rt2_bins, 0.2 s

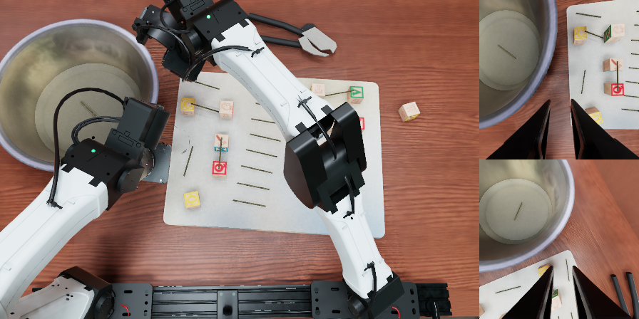R 455 102 144, 30 38 -87, 90 -42 13, 26. L 263 155 117, 40 2 -91, -12 -99 -7, 28. Camera 16 -7 856, 31 -1 -95, -1 -100 1

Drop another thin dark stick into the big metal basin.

0 133 105 125 118 127 133 187 130 119 119 129 152 123 186
